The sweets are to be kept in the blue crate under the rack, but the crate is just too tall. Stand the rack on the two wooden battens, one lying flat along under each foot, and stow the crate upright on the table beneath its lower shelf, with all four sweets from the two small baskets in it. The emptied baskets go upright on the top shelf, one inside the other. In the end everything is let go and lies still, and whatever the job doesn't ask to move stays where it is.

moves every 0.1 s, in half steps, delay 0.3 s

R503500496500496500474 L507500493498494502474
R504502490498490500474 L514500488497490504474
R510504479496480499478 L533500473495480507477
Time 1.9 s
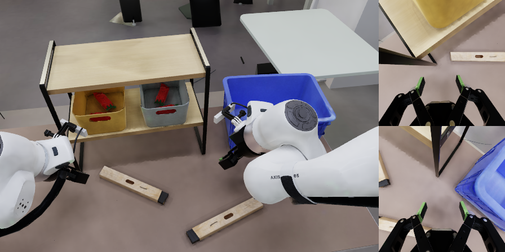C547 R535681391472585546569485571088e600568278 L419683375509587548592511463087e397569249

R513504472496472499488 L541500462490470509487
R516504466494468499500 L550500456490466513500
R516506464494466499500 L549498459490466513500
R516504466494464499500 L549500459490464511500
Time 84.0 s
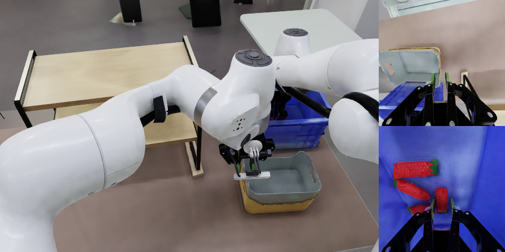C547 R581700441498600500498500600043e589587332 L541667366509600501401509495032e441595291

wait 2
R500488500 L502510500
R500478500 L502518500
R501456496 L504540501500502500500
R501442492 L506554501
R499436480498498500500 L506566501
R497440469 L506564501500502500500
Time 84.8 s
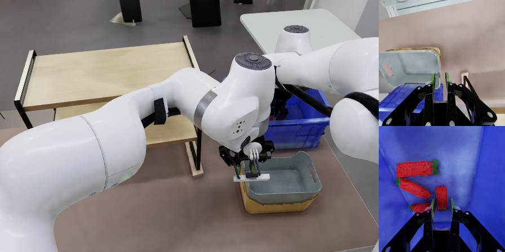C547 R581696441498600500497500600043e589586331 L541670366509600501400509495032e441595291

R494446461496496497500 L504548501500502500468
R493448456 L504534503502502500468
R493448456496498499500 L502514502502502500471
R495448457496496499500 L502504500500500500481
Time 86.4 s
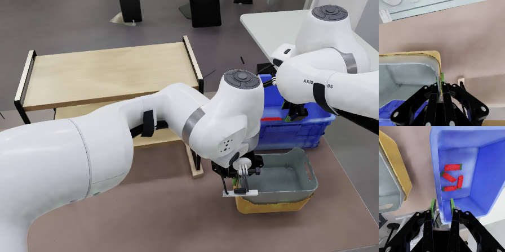C547 R577659407499598521495479598043e601568281 L534673360508600501400508497007e435588286

L475476480
L481480483
L484484485
L484482485
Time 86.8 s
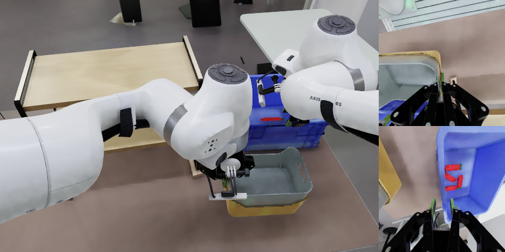C547 R576659404499597526496474597043e603569275 L527666354508600502400508497007e428581279

L487486490
L489490490
L493492493
L493490493
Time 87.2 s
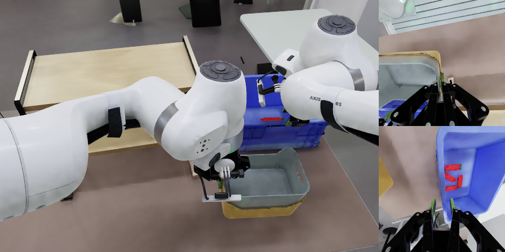C547 R576659404499597526496474596043e603569275 L524662351508600502400508497007e424578276

L491488492
L489488492
L495492495
L500496498
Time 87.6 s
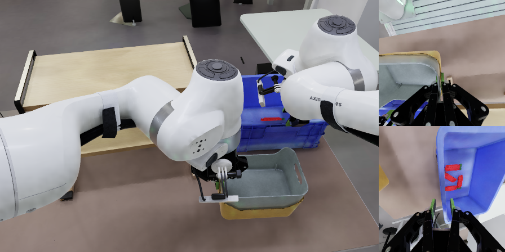C547 R576659404499597526496474596043e603569275 L522661349508600501400508497006e423577274

L502500498
hold
hold
hold
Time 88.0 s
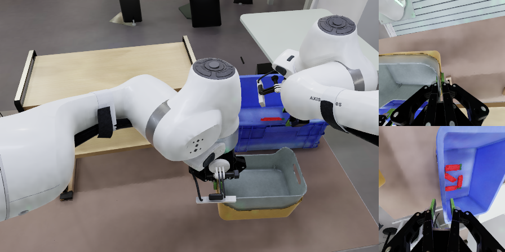C547 R576659404499597526496474596043e603569275 L521659348508600501400508497006e421576273

R500508502 L494492499
R499518504 L487486496498498500493
R500538512500498500500 L470470487498492500493
R501552516 L461458481500490500493
R503554519500498500500 L453450480502490500493
R502546514 L453452480500488502493
R501524508500498500460 L454456482498488500493
